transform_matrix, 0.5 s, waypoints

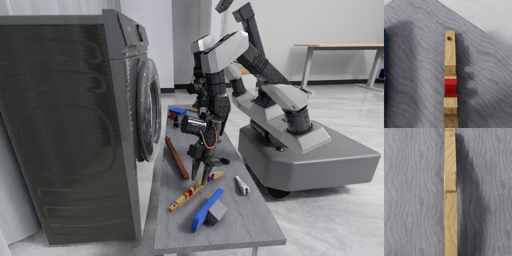R 246 -91 374, 1 12 -99, 100 -5 1, 29. L 355 447 350, 29 24 -93, 63 -78 0, 30. Camera 451 1023 770, -12 -92 -37, -99 13 -1
right matrix: 0.049 0.999 0.013 0.246 0.992 -0.050 0.117 -0.091 0.117 0.007 -0.993 0.374; gripper: 0.029
left matrix: 0.724 0.626 0.289 0.355 0.580 -0.780 0.236 0.447 0.373 -0.003 -0.928 0.350; gripper: 0.030

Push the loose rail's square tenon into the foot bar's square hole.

right gripper: 0.031
left matrix: 0.720 0.632 0.287 0.362 0.585 -0.775 0.238 0.453 0.373 -0.004 -0.928 0.326
